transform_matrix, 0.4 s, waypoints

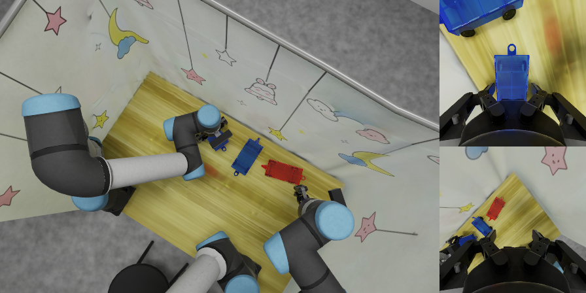R 332 -320 338, 3 -4 -100, -69 -73 0, 85. L 438 80 44, -1 0 -100, -92 40 1, 84. Camera 263 -78 1202, 12 9 -99, 51 -86 -1
right matrix: 0.726 -0.687 0.032 0.332 -0.686 -0.727 -0.036 -0.320 0.048 0.004 -0.999 0.338; gripper: 0.085
left matrix: -0.395 -0.919 -0.006 0.438 -0.919 0.395 0.002 0.080 0.000 0.006 -1.000 0.044; gripper: 0.084

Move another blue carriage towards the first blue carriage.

right matrix: 0.726 -0.687 0.032 0.332 -0.686 -0.727 -0.036 -0.320 0.048 0.005 -0.999 0.337
left matrix: -0.409 -0.913 -0.004 0.438 -0.913 0.409 0.003 0.079 -0.001 0.005 -1.000 0.063; gripper: 0.055
